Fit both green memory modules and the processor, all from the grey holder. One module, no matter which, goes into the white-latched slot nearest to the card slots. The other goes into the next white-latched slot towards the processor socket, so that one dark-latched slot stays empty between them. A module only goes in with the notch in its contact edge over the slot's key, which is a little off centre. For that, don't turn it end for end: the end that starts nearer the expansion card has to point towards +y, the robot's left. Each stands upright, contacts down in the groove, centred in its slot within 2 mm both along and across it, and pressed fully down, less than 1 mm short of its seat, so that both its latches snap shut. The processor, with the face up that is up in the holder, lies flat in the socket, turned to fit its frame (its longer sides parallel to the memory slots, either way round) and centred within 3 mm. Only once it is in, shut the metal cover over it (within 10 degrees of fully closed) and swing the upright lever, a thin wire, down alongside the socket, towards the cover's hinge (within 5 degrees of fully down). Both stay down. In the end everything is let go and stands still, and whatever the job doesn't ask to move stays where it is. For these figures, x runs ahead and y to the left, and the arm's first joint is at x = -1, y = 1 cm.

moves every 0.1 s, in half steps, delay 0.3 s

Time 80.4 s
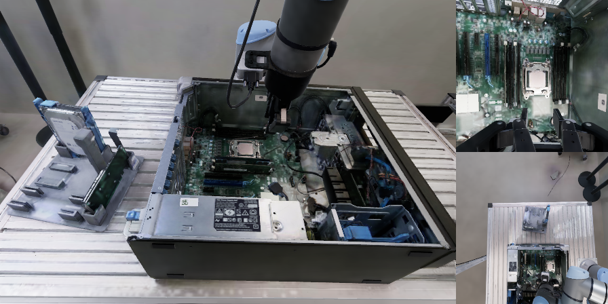C546 R529582353501597526501474596040

hold
hold
hold
hold
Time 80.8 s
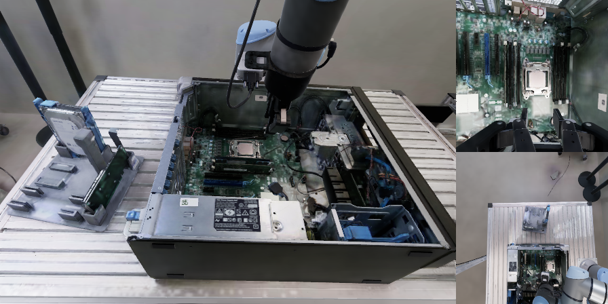C546 R529582353501596526501474596040

hold
hold
hold
hold
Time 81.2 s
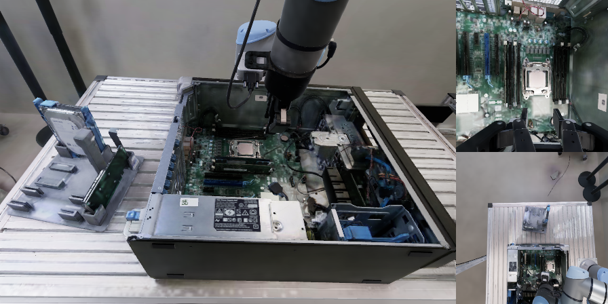C546 R529582353501596526501474596040

done
